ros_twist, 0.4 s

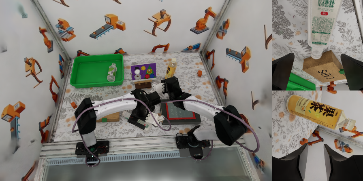R 360 -223 158, 90 -2 -44, 44 8 89, 31. L 146 25 110, 0 -5 -100, -86 51 -2, 95. Camera -193 27 950, 52 -1 -85, -5 -100 -2

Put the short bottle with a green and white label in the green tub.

right_twist: {linear: {x: -0.001, y: 0.000, z: -0.002}, angular: {x: -0.01, y: 0.01, z: 0.00}}
right_gripper: {position: 0.032}
left_twist: {linear: {x: -0.023, y: -0.023, z: -0.018}, angular: {x: 0.03, y: 0.01, z: -0.12}}
left_gripper: {position: 0.096}
